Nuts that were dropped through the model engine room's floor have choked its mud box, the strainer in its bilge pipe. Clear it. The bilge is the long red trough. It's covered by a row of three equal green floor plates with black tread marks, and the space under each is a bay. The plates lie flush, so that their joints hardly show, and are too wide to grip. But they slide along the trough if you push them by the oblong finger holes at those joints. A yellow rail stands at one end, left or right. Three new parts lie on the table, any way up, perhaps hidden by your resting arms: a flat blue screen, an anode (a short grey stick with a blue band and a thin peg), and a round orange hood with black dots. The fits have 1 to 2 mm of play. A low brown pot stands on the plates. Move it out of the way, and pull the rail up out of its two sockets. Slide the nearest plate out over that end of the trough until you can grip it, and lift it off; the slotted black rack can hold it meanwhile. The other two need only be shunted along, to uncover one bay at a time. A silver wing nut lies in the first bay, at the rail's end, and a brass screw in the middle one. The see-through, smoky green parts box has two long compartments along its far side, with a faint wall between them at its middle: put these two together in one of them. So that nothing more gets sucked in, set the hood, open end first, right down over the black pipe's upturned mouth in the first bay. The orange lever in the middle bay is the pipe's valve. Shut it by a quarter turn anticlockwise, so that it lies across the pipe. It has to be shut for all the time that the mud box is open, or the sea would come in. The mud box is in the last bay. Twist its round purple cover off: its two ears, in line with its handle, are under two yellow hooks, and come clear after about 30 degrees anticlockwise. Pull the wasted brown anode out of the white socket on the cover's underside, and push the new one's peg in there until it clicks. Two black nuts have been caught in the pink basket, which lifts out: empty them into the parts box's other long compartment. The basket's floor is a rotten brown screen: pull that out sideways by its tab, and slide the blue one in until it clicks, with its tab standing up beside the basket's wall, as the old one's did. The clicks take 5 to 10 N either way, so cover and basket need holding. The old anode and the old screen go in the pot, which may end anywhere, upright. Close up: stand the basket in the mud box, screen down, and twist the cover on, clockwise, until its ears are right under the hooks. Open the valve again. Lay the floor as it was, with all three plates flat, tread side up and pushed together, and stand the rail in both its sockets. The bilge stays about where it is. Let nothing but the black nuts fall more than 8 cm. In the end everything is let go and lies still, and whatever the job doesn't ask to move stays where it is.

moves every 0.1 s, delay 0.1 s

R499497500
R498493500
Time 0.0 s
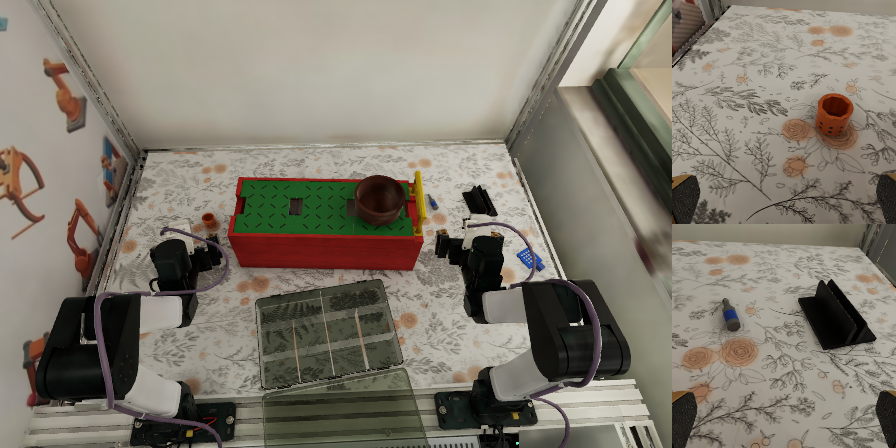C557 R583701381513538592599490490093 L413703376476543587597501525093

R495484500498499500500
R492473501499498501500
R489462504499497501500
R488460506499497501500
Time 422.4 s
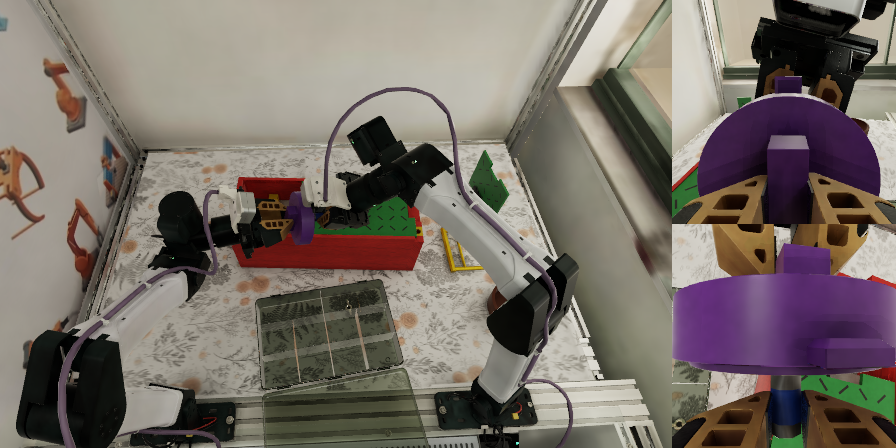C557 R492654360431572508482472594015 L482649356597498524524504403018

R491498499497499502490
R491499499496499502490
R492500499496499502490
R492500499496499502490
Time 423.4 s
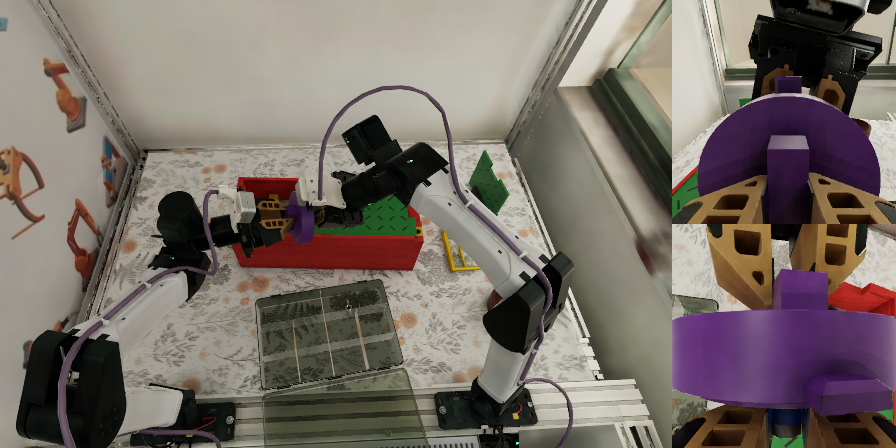C557 R490653360430571507482473594015 L482649357597497525525505403018

R499501498
R499501498
R499501498
R499501498
R499501498
R499501498
R499500498
R499500498
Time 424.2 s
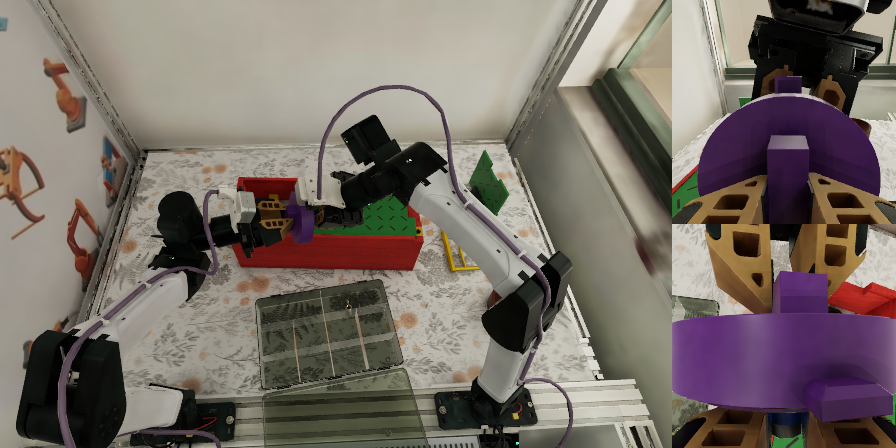C557 R490653360431572507482473595015 L482649357597497525525505403018

R499500498
R492495495499497503490 L502502498499501500490
R485490492500495506490 L504504498498502500490
R480486489501493509490 L505506497497502501490
R476482486502491511490 L506508496496503501490
R473479485502489512490 L507509496496503501490
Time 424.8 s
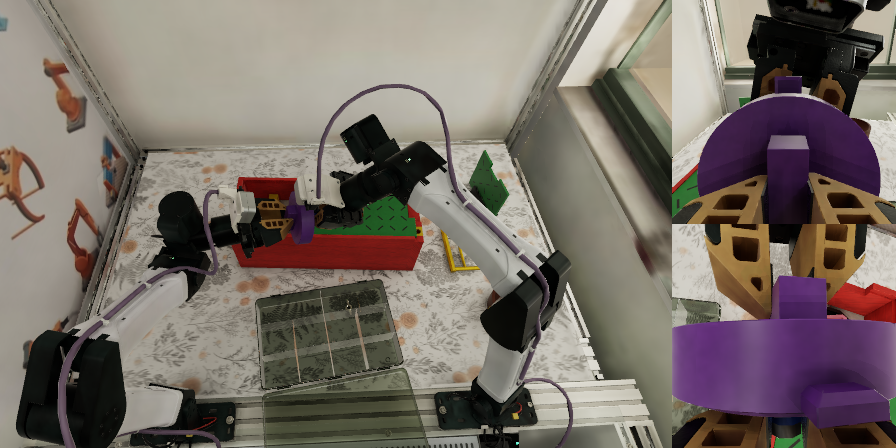C557 R489653360430571506482475595015 L482649356597498524525504403018

R473477485503489513490 L507510497495503501490
R471473484504488515490 L507511497495503501490
R468470482504487517490 L508512497494503501490
R465467479505485519490 L509513496494503501490
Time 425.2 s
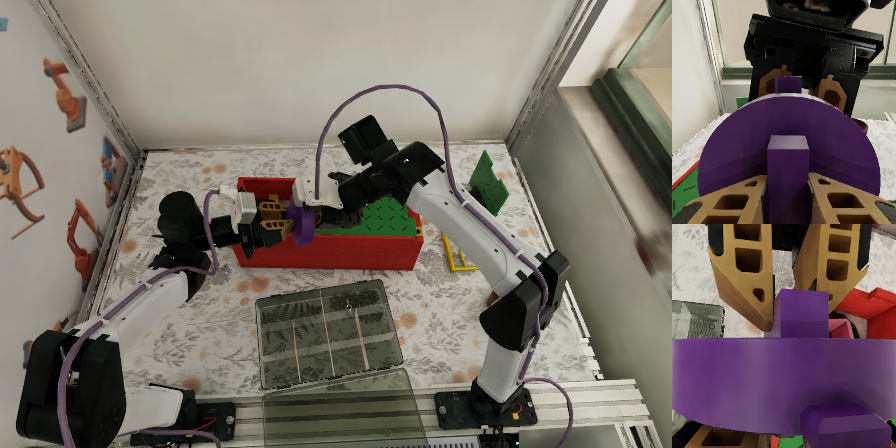C557 R488653359430571505481476595015 L482649356597498524524504403018

R462464477505484520490 L510514495493504502490
R462464477505484520490 L510514495493504502490
R463464477505484520490 L510514496493503502490
R469471482504487517490 L508511497495503501490
R475477487503490513490 L506508498496502501490
R482483491503493510490 L504507499497501501490
R487488495502495507490 L502505500498501500490
R487489495502495507490 L502505500
R492493497502497504490 L501503500499500500490
R496496499501499502490 L500501501
R499499501501500501490 L499500501500499500490
R501500502501501500490 L499500502
R503502503500501499490 L498499502
R505504504500502498490 L498498502501499500490
R507505505500503497490 L498498502
R508506505500503497490 L498497502
R510507506500504496490 L498497502502499500490
R512509507500504495490 L497496502
R511508506500504495490 L497496502
R510508505500504495490 L498496502
R510508505500504495490 L498496502
R510508505500504495490 L497496502
R511508506500504495490 L497496502
R510508506500504495490 L498496502
R509508505500503495490 L498495502503499499490
R509508505500503495490 L497495502503499499490
R509508505500503495490 L497495502503499499490
R509508505500503495490 L497495502503499499490
R509508505500503495490 L498496502503499500490
R509507505500503496490 L498495502503499499490
R509507505500503496490 L497495502503499499490
R508506504500503496490 L497495502503499499490
R508506505500503496490 L498495502503499499490
R508506505500503497490 L498495502503499499490
R507506505500503497490 L497495502503499499490
R507506504500503497490 L497495502503499499490
R508506504500503496490 L498495502503499499490
R508506504500503496490 L498495502503499499490
R508506504500503496490 L497495502503499499490
R508506504500503497490 L497495502503499499490
R508506505500503497490 L498495502503499499490
R505504504501502498490 L498496502503499500490
R503503502501501499490 L499497501
R501501501501500499490 L499497501502499500490
R501501501 L499498501
R499500500501500500490 L500498501
R498498500501499501490 L500499500501500500490
R498498500
R498498500
R498498500
R498498500
R498498500
R498498500
R498498500
R498498500
R498498500
R498498500
R499498501
R499498501
R499498501
R499498501
R499498501
R499498501501500501525
R499498501501500501526
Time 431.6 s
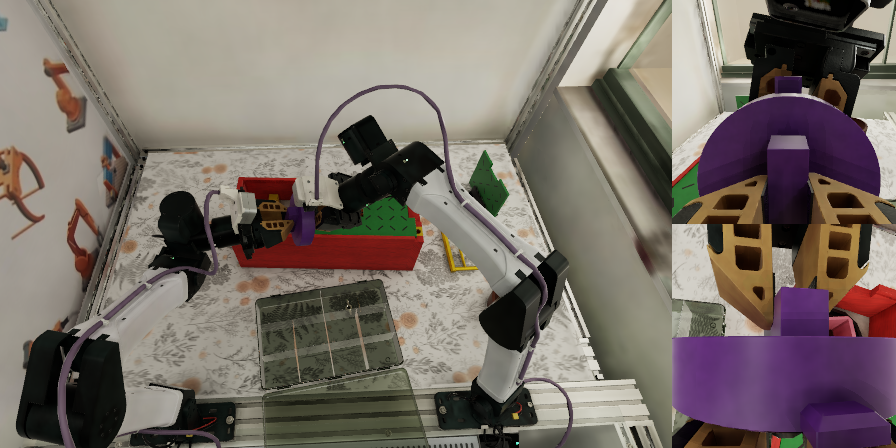C557 R489654359431572505481476595017 L482649356597498524524503403018

R499498501501500501520
R499498501
R498498500
R498498500
R499498501
R499498501
R499498501
R499498501
R499498501
R499498501
R499498501
R499498501
R499498500
R499498500
R499498501
hold
R499498501
R503498501 L496499500
R507497501 L492499499
R517496502 L483500497499498500490
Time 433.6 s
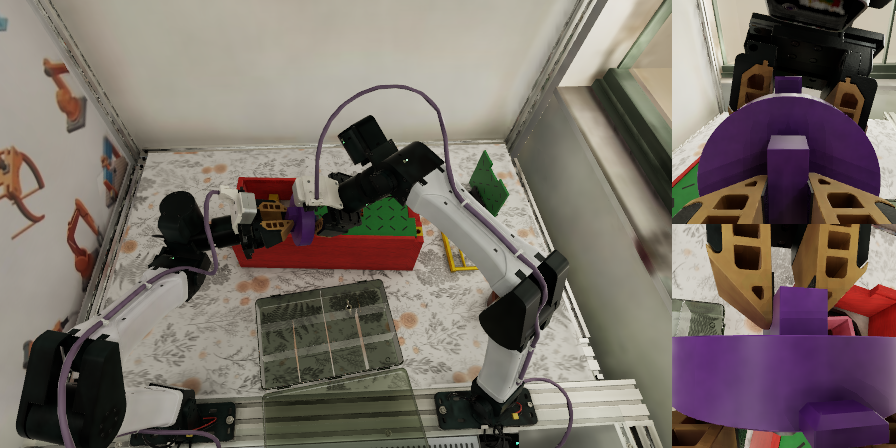C557 R489654359431572505482476595039 L482649356597498524524504403018

R527496501 L477501495497497500490
R539496498498503500500 L475505491492496500490
R547498490496505498500 L476513489486495501490
R535498485496503498500 L486518490485498501490
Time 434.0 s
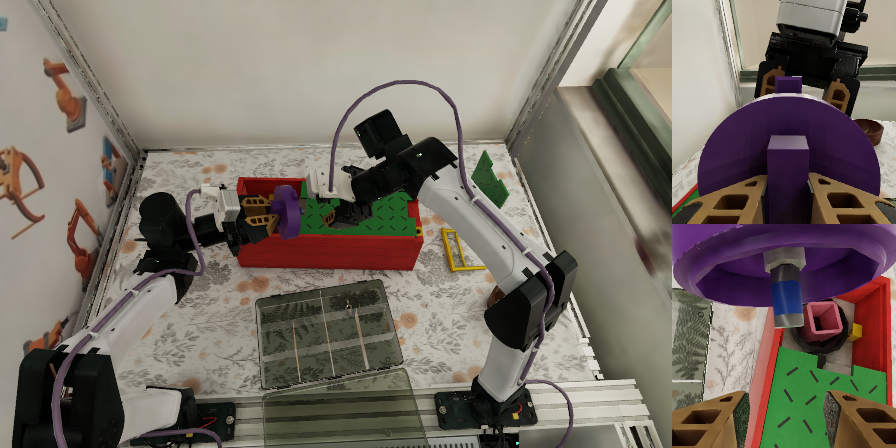C557 R496653364430571509486474595039 L474646357595497531532507405018

R535502480493506497500 L488521492481496501490
R538508478490510496500 L488524493477494501490
R535512479489511495500 L488523494478493501490
R541511481489516495500 L487522496478491501490
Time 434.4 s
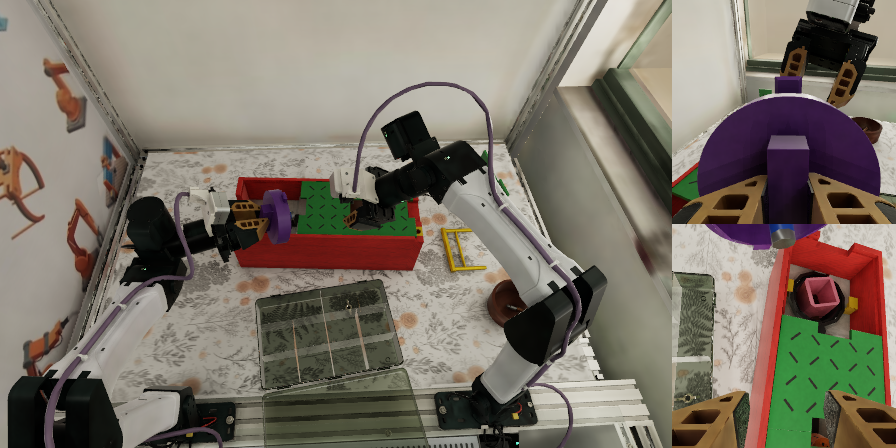C557 R508652362432572513493476597039 L469646355593501537537497407018

R544512481488519494500 L486525498476489502490
R540514482488517494500 L487525499477490502490
R543513483488519493500 L486524498477490502490
R545516482487521493500 L485522498477489502490
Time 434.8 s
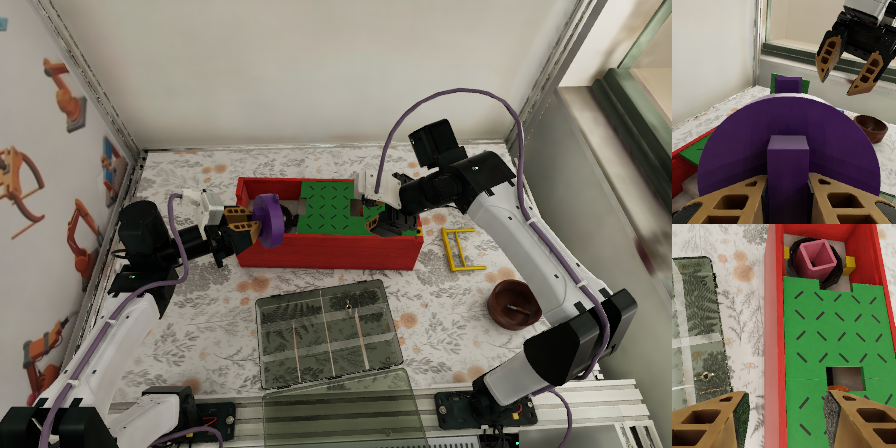C557 R518653360436574520507481598039 L466650354588508546547484413018

R541518481487519493500 L487518498480491502490
R544517480487520493500 L487513498481491502490
R545517480486521494500 L487510498482491503490
R541517480487519494500 L488508498485492502490
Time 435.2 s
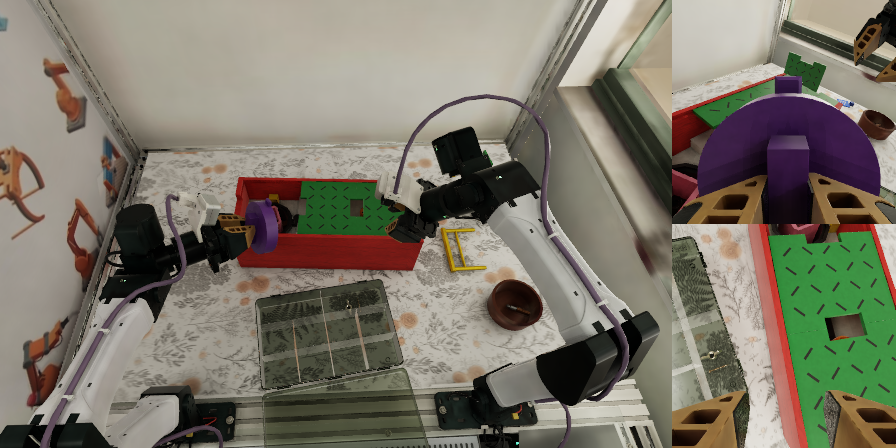C557 R528655359442577525522486596039 L462653354584517552555473421018

R543518479486520494500 L487510496484491503490
R544519477486521494500 L485512495482490504490
R540518478486519495500 L487510496483491504490
R540518477486519495500 L485510495481490505490
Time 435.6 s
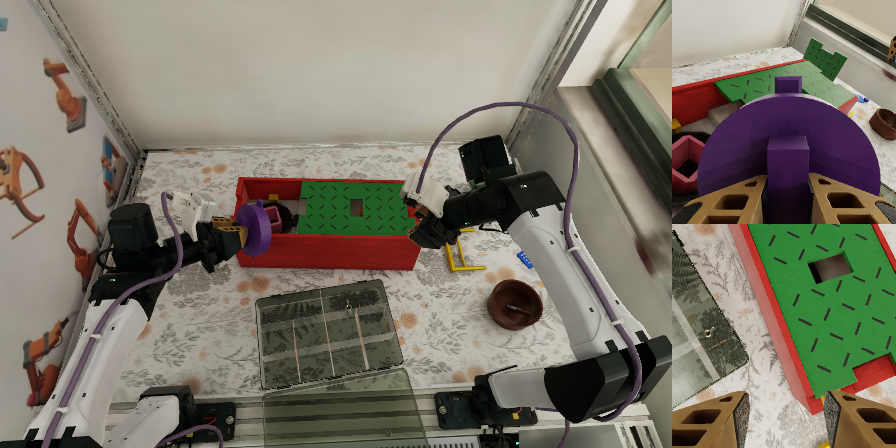C557 R542657357450581531542492590039 L457655354576529558565465432018

R540518477486519495500 L482512494479489506490
R536518477487518495500 L479514493476487507490
R529516478488514496500 L477517492474487508490
R517513480490509497500 L478521492473488509490
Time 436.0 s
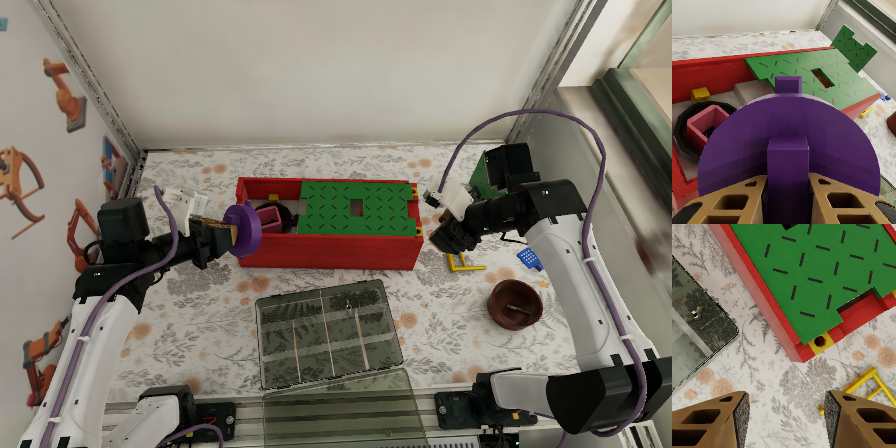C557 R551659356457584533555495584039 L453655354568541561574460445018

R511512482491506497500 L479524492472488509490
R507512483491504497500 L479525490471488510490
R506512483491504498500 L478524489471488510490
R506511483492503498500 L477523489471489511490
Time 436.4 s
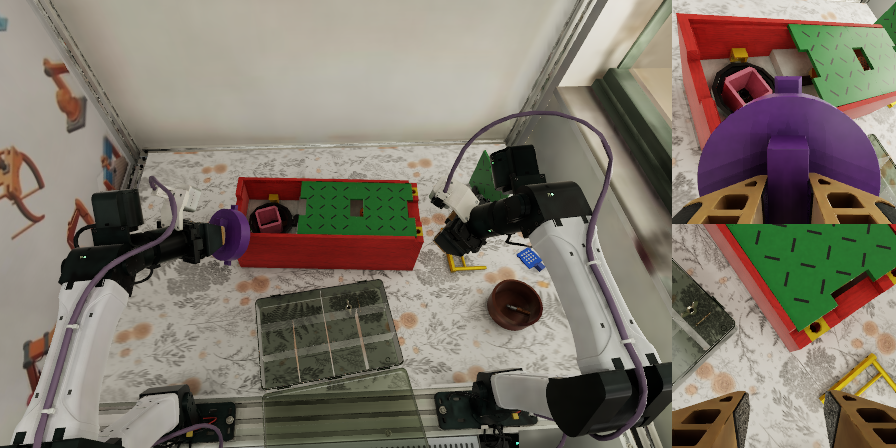C557 R553659355459585534558496582039 L446658354555560559584458464018

R506511484492503498500 L476523488470489511490
R506511484492503498500 L476524486469489511490
R506511484492503498500 L476525484469489511490
R506511484492503498500 L477527483470490511490
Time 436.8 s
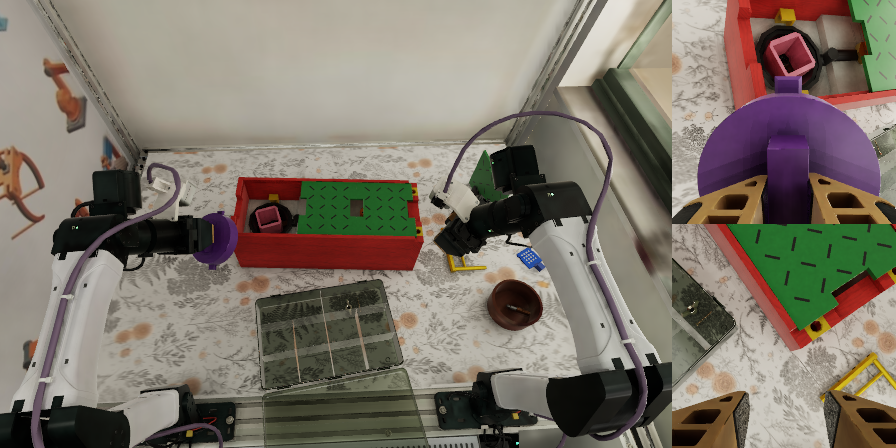C557 R553659355459585534558496581039 L439661354541577549591464482018

R506511484492503498500 L478529482470490511490
R505509486494503498500 L477534482469491512490
R504505490496502499500 L477539481469491512490
R502502495 L477545481469492512490
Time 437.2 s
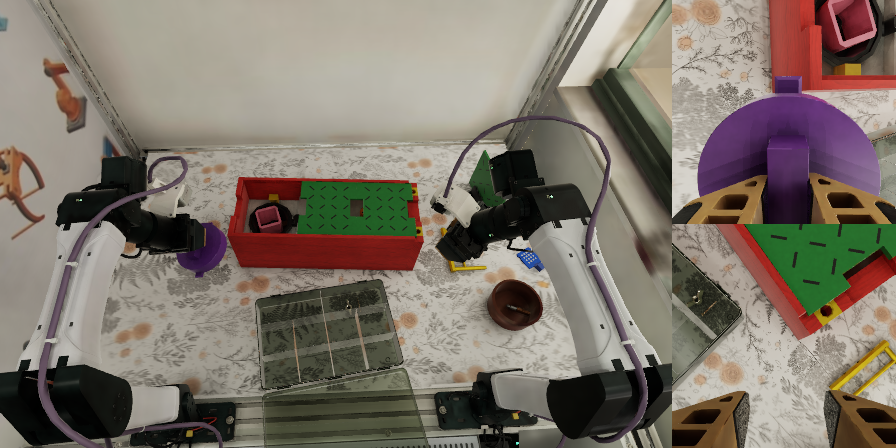C557 R554662352461587530559499581039 L432668353527591532596473497018

R501501497 L478548480470493512490
R500501498 L483539481475495509490
L484540480476495509490
L483544479475496509490
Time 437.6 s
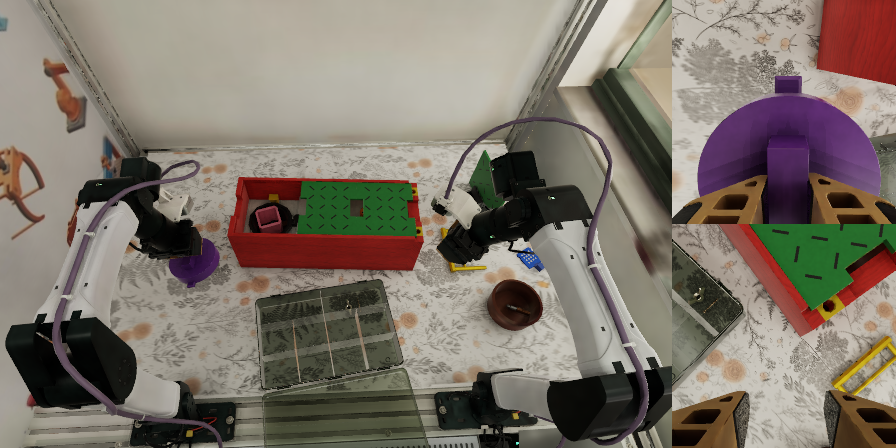C557 R555662352461587529560500580039 L425680353514598514599485506018

L485544478475496509490
L485547477475496508490
L487544477477496508490
L488540478479497507490
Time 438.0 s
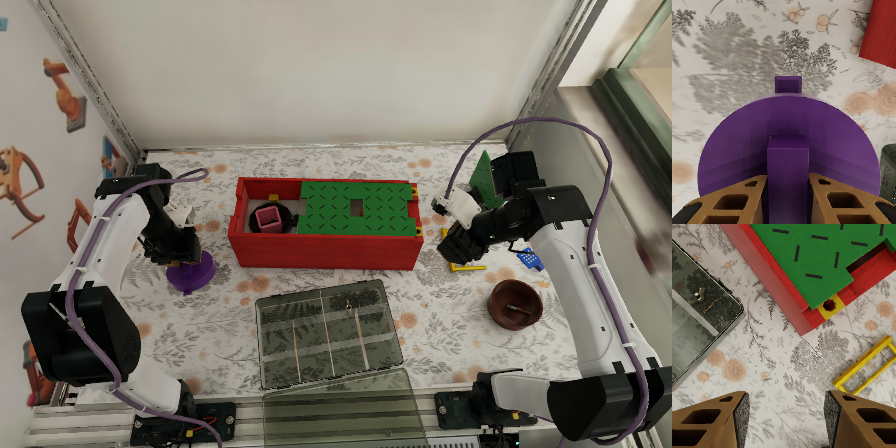C557 R555662351461587529560500580039 L422689352507600501599493509018

L491531479482497505490
L493527479484498504490
L495525479486498503490
L496526478485497502490
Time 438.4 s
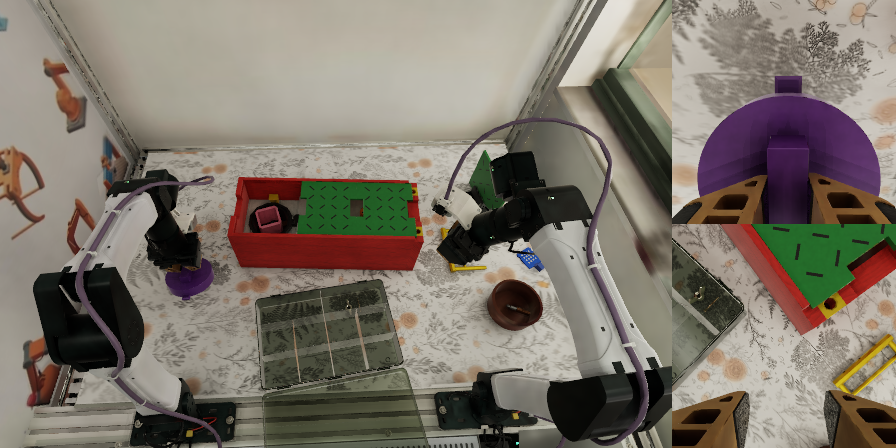C557 R555662351461587529560500580039 L419696352502600495599498510018

L496526477485497502490
L497524477485497502490
L497522477486498501490
L498521477486498501490
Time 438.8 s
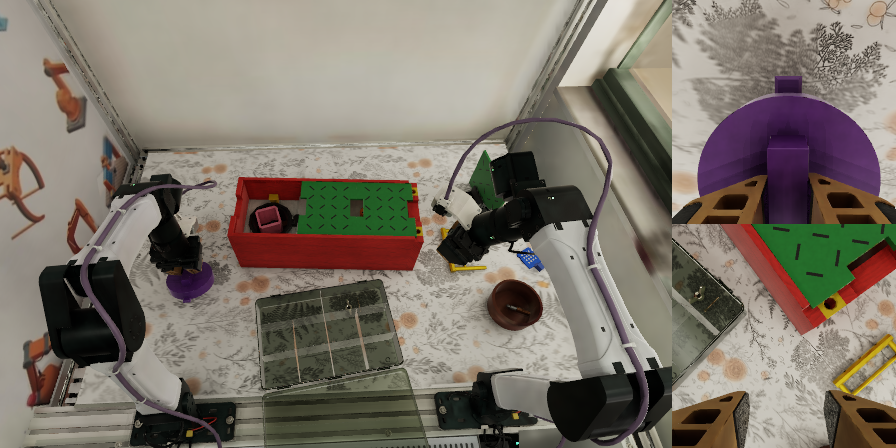C557 R555662351461587529560500580039 L419700352501600492599500511018

L498521476486498501490
L498520476486498501490
L499518475486498500490
L499515475487498500490
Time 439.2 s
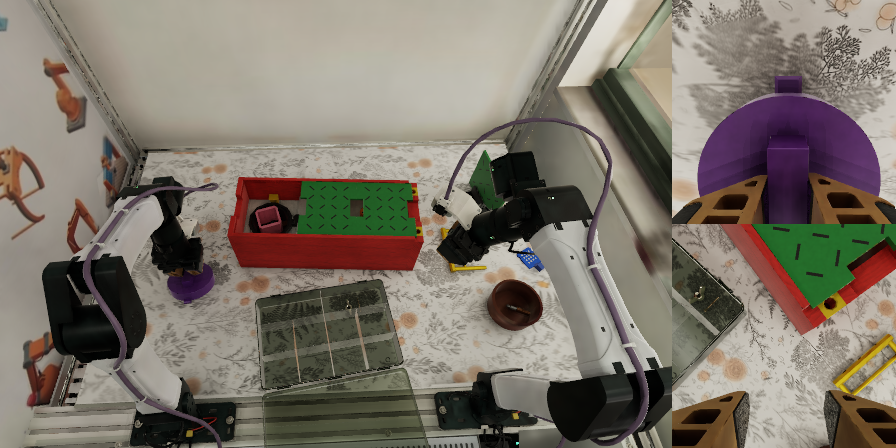C557 R555662351461587529560500580039 L418703353500600492599501511018

L499514475487498500490
L499513474487498500490
L499512475487498500490
L499512474486498500490
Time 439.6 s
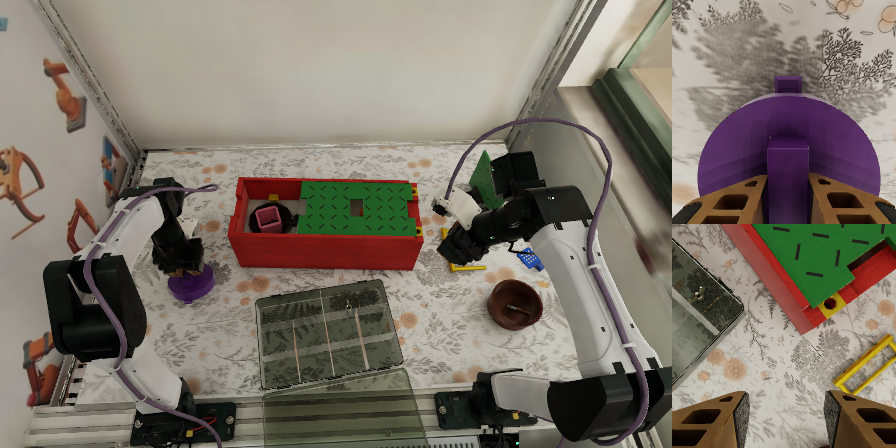C557 R555662351461587529560500580039 L418703353500600492599501511018

L499512474486498500490
L499511474486498500490
L499511474486498500490
L499512474486498500490
L499512474486498500490
L499512474486498500490
L499511474487498500490
L499511474486498500490
L499510476487498500490
L499508478488498500490
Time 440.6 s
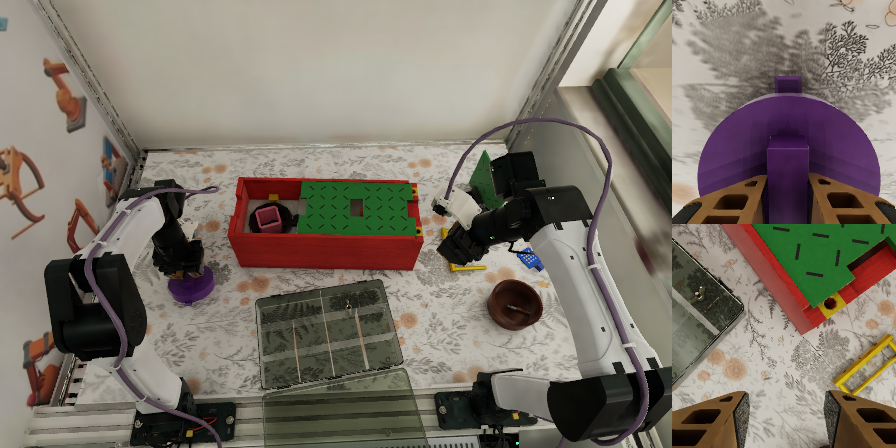C557 R555662351461587529560500580039 L418705352500599490599501511018

L499506478489498500490
L500506478489498500490
L500506478489498500490
L500506478489498500490
L500506478489498500490
L500506478489498500490
L500505479490499500490
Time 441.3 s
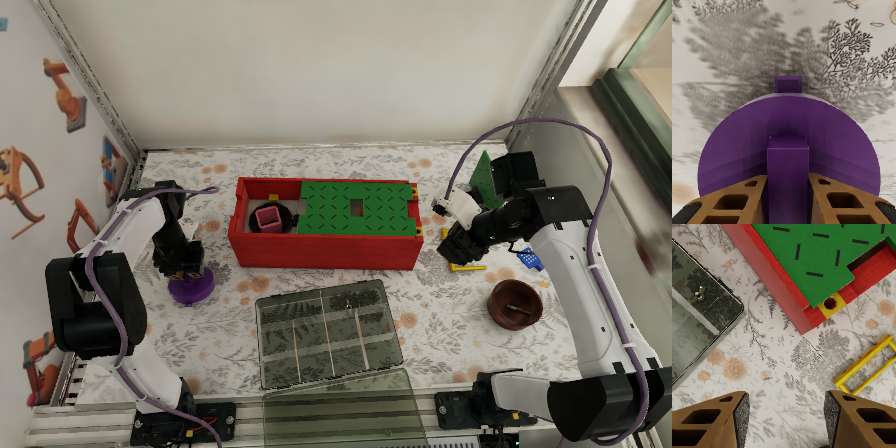C557 R555662351461587529560500580039 L418705351500599489599501512018

L500503483491499500490
L500500488494500500490
L500499492496500500490
L500499494
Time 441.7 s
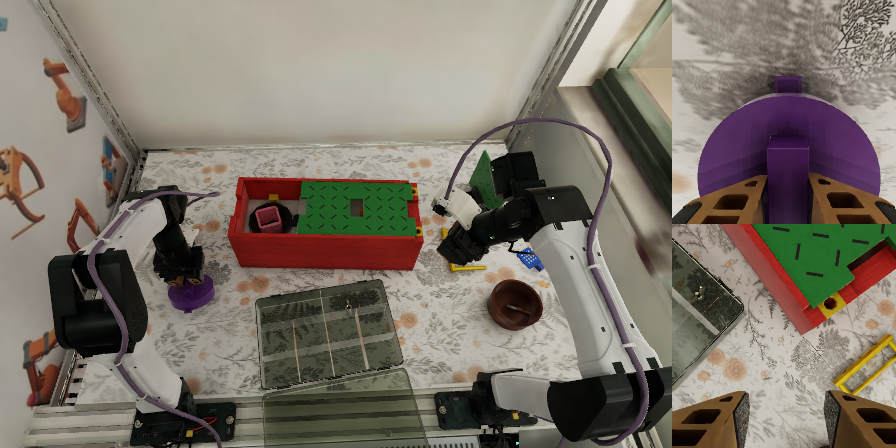C557 R555662351461587529560500580039 L418707348501599483599502513018

L500499494
L500499494
L500499494
L500499494
L500499495
L500499496
L500499498
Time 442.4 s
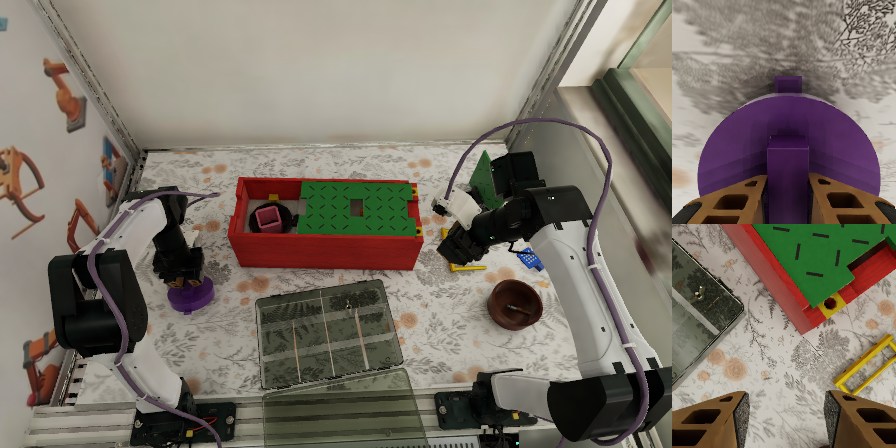C557 R555662351461587529560500580039 L418706347501598481599502513018

hold
hold
hold
hold
L499500501501500500533
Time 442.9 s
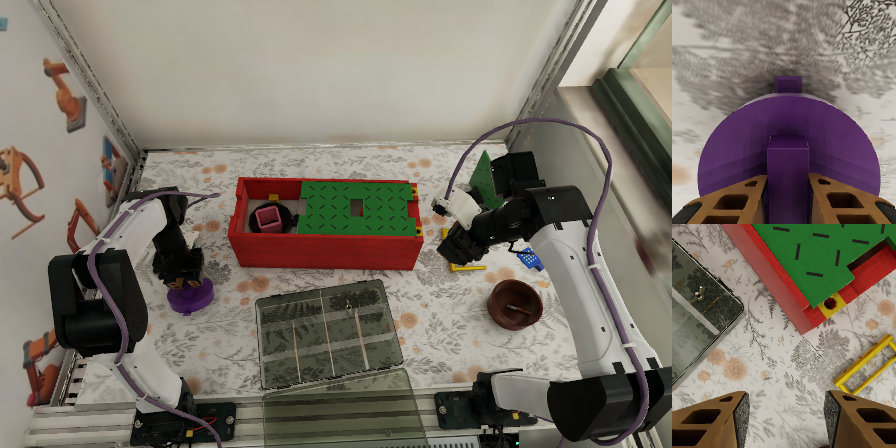C557 R555662351461587529560500580039 L418706346501598480599502513018

L499499501501500500533
L500500501501500500526
hold
hold
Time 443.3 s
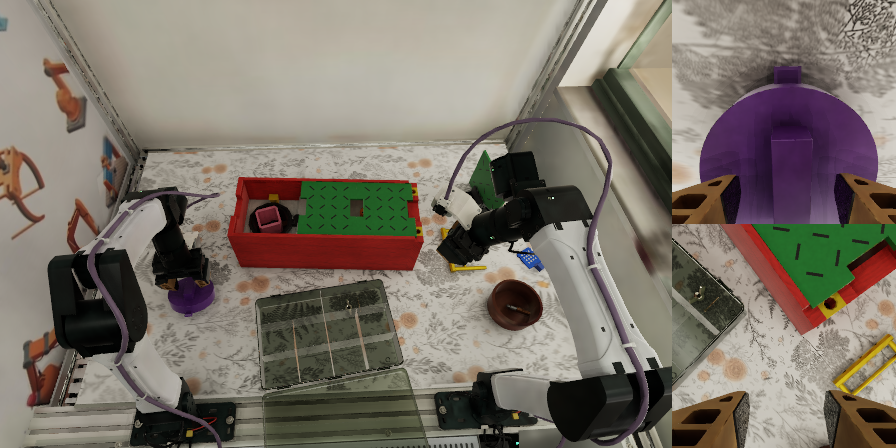C557 R555662351461587529560500580039 L418706346501598480599502513050

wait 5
L500497501
L500493501
L500484502
L501475502
L504458506505500501512
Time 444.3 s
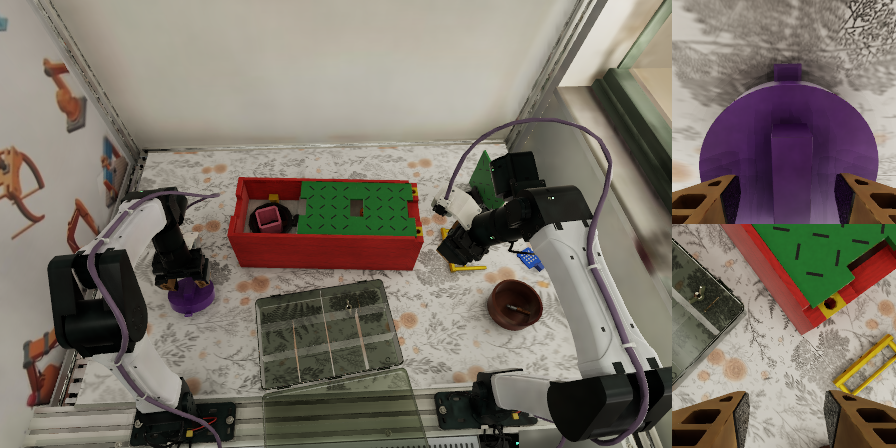C557 R555662351461587529560500580039 L418705346501598479599502513050

L508446510508499502512
L514438512513498502506
L520434513516497503500
L525438515518496503500
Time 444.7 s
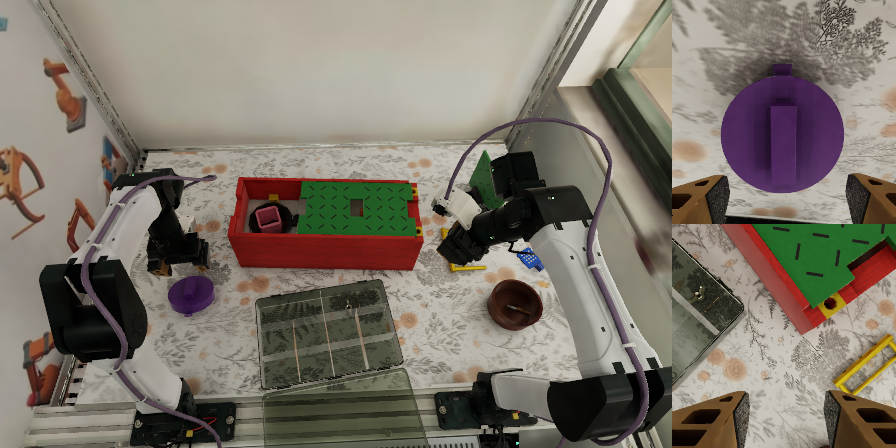C557 R555662351461587529560500580039 L421690351499599490599503514061

L527442518519495503500
L528453521518494502500
L529461524516493501500
L526468523514492501500
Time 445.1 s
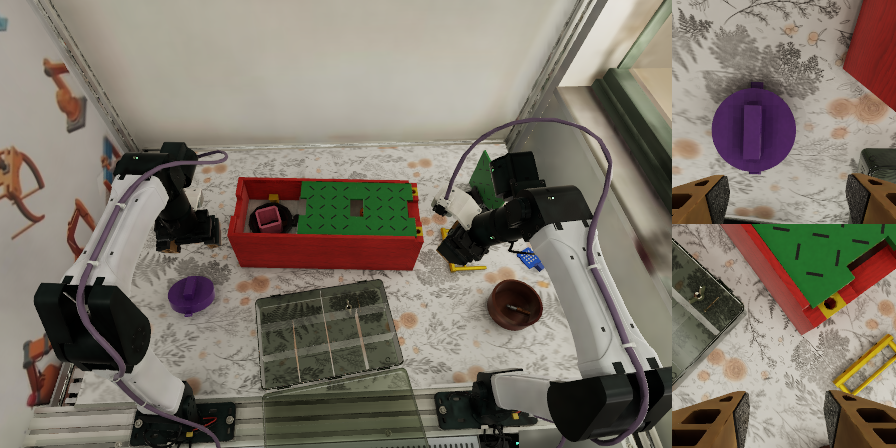C557 R555662351461587529560500580039 L430676358496600506598503517061

L527475526512492501500
L530485529510492501500
L525493526507493500500
L527495528507493500500
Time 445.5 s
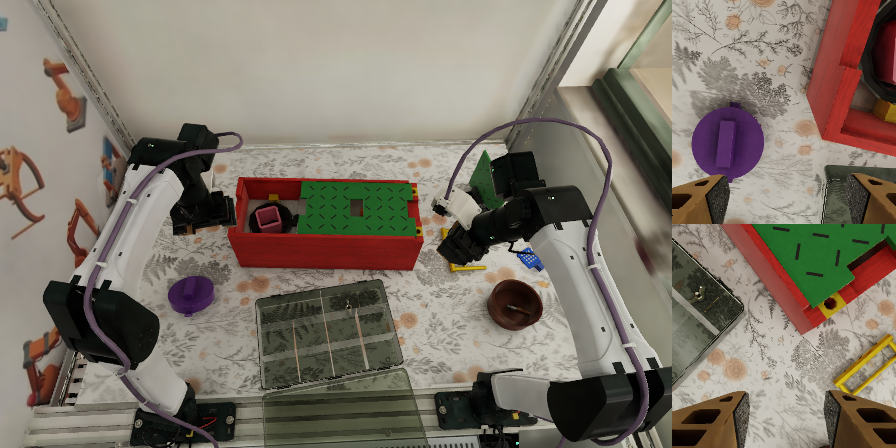C557 R555662351461587529560500580039 L438670364495599514597502522061

L529494532508492499500
L527493530509493499500
L529499529508493499500
L530503531509493498500
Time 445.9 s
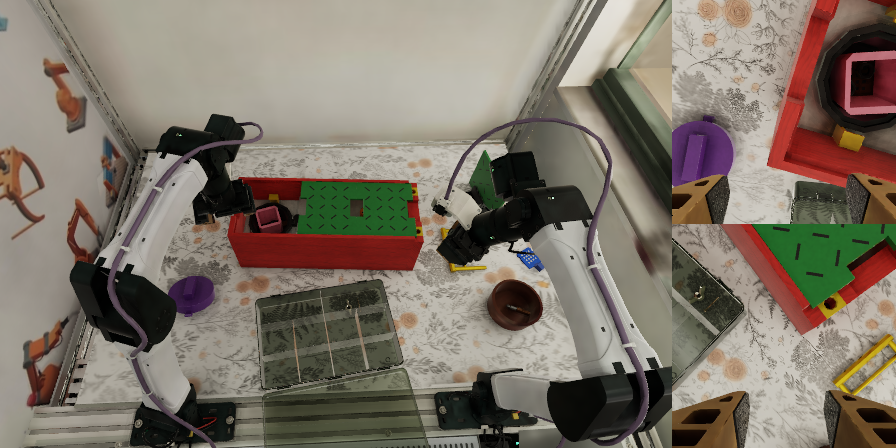C557 R555662351461587529560500580039 L447670371493598518596501529061

L528502532510494498500
L528508531509494498500
L525509531510495497500
L524510531511495497500
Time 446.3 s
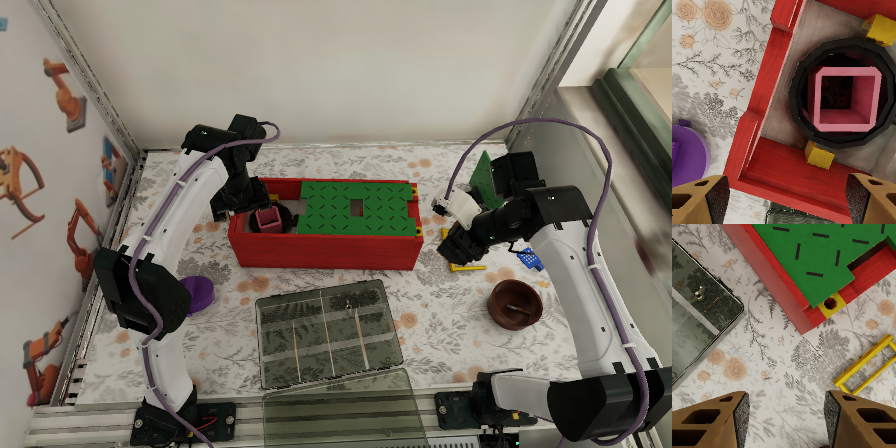C557 R555662351461587529560500580039 L453675376492598518594501533061

L520506528510496497500
L518507525510497497500
L515509522508498498500
L514510520508499498500
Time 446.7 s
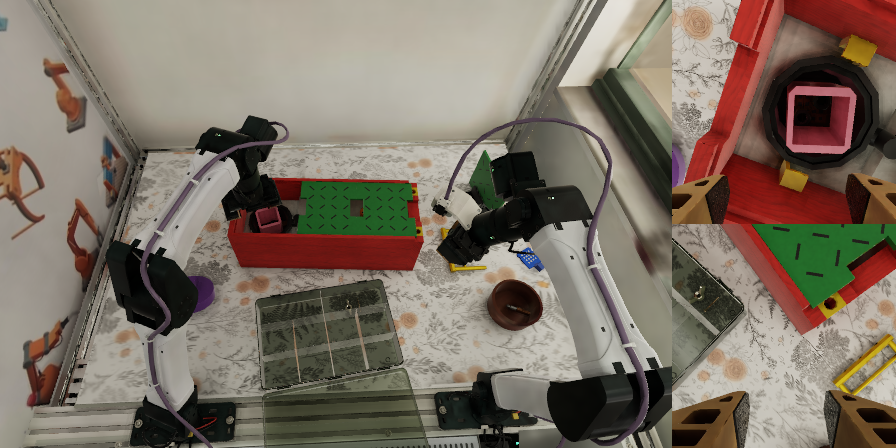C557 R555662351461587529560500580039 L457677380493597522593498536061

L513511518507499498500
L512512517506499498500
L512510517507499498500
L511507516506500499500
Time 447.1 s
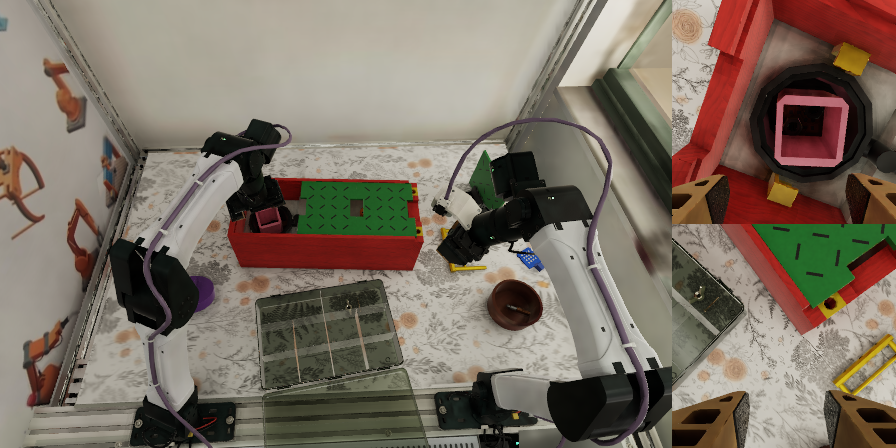C557 R555662351461587529560500580039 L458680381494597524593497538061

L511508515506500499500
L510507515506500499500
L509507514506500499500
L508505512505500499500
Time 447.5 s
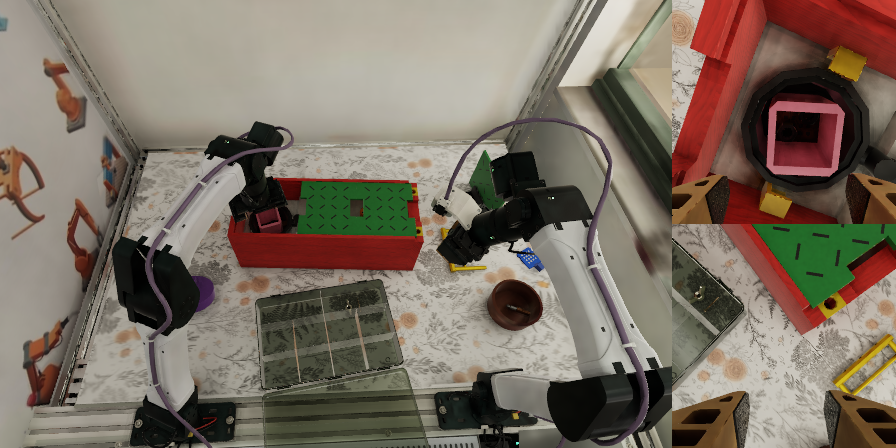C557 R555662351461587529560500580039 L459682382494597525592496538061

L508502512505500499500
L508501512505501499500
L508501512505501499500
L508501512505501499500
L508501511505501499500
L508501511505501499500
L508501511505501499500
L508501511505501499500
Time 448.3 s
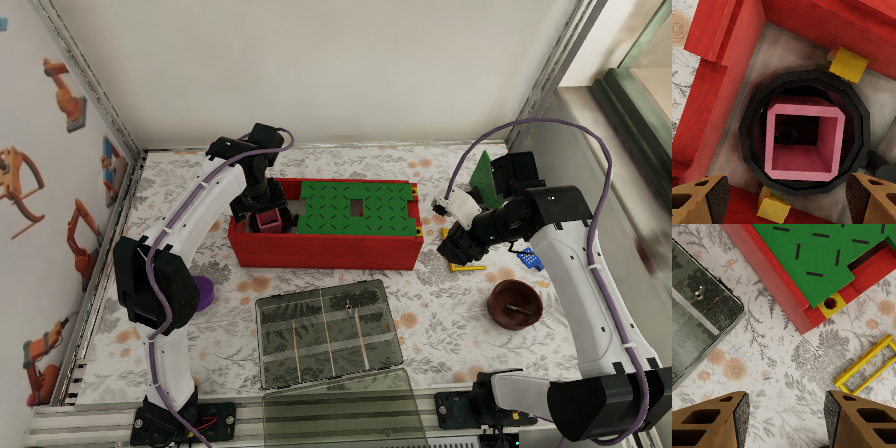C557 R555662351461587529560500580039 L459682382494597525592496538061

L508501511505501499500
L507501509504501500500
L505501508503500500500
L504501508
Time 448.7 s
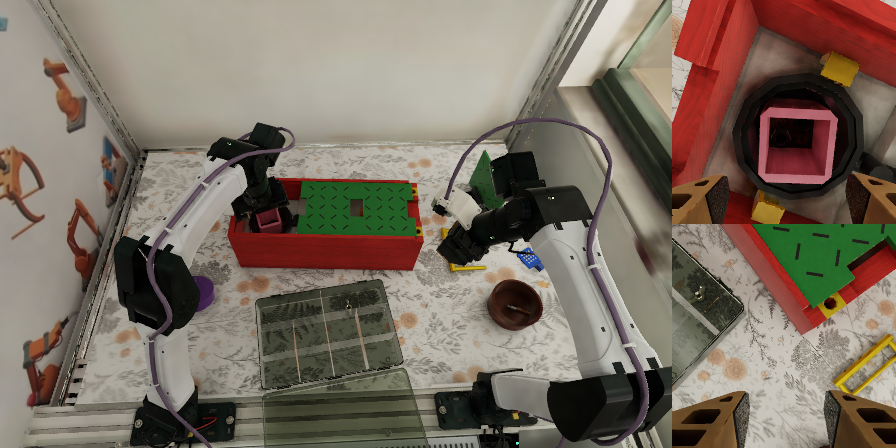C557 R555662351461587529560500580039 L460682383494596527592495538061

L504501508
L504501508
L504500507503500500500
L504500507503500500500
L504500507503500499500
L504499507
L504500506
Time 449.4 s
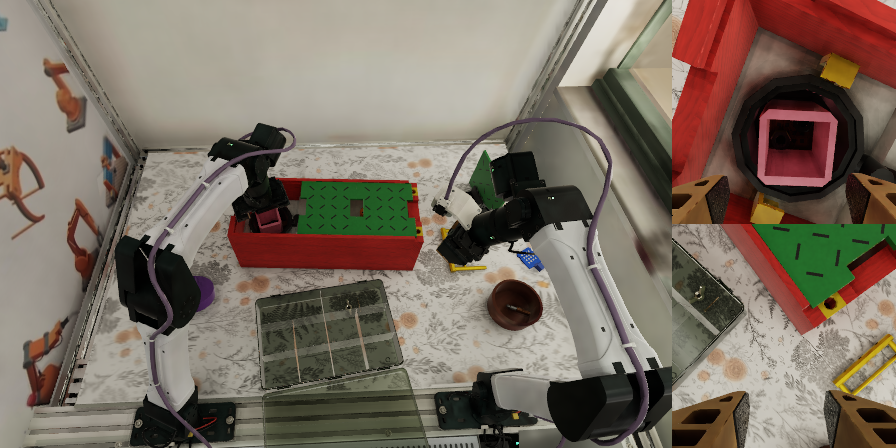C557 R555662351461587529560500580039 L460683384494596527592495538061

L504500506
L504500506
L504500506
L504500505
L504500506
L504500505
L504500505
L504500505
L504500506
L504500505
L504502506502501500500
L504503506
L505508508502503501500
L505511508502504502500
L505511508502504502500
L505511507502505502500
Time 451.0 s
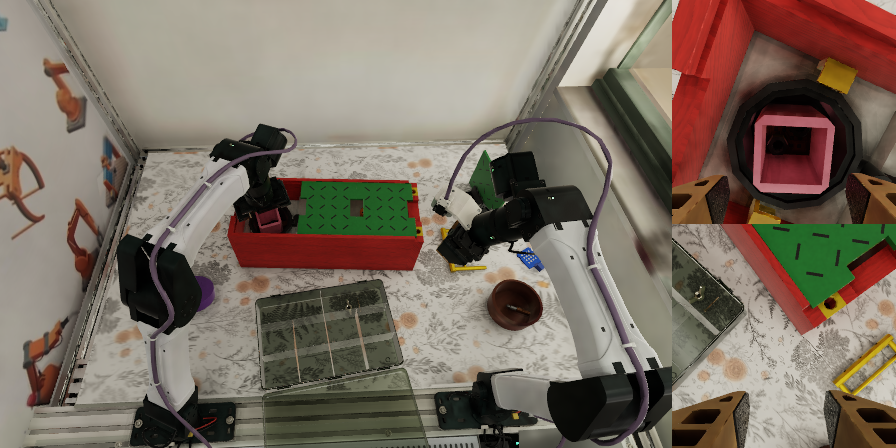C557 R555662351461587529560500580039 L460684385493596528592495538061

L505510507502505502500
L504511507502505502500
L504509507502505502500
L504509507502505502500
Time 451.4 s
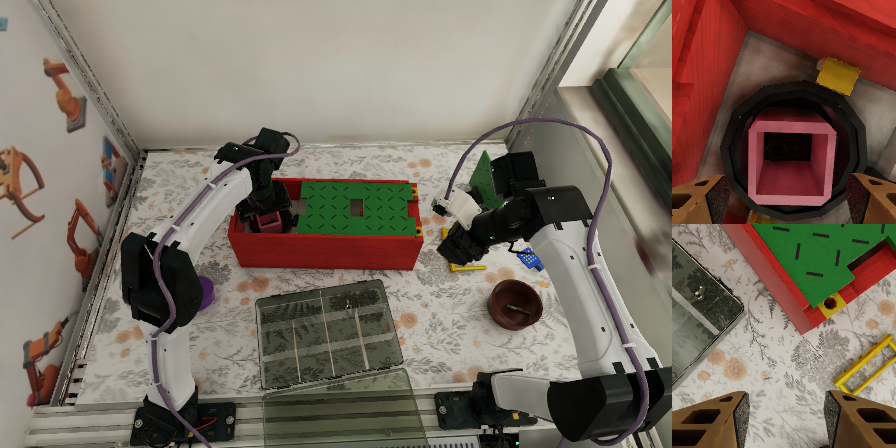C557 R555662351461587529560500580039 L461687385493596528593497536061

L504508507502505502500
L504506506502504502500
L504505505501504501500
L503504505501503501500
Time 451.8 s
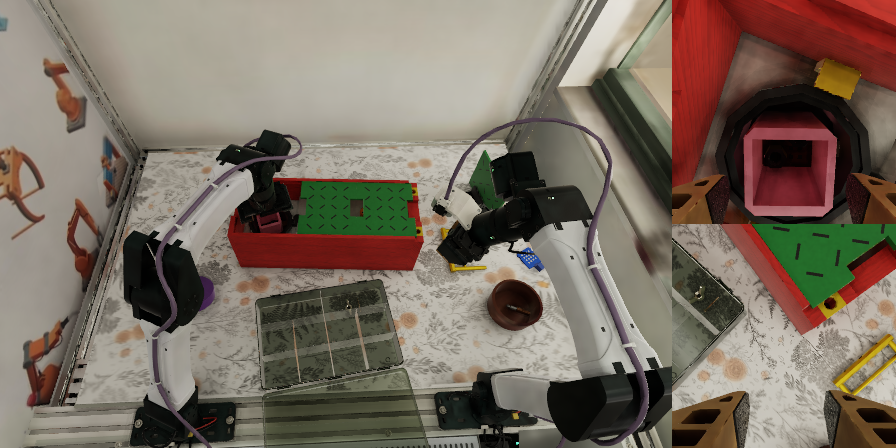C557 R555662351461587529560500580039 L461688386492596528594498534061

L503503505501503501500
L503502505501503501500
L503501505502503500500
L503500505502503500500
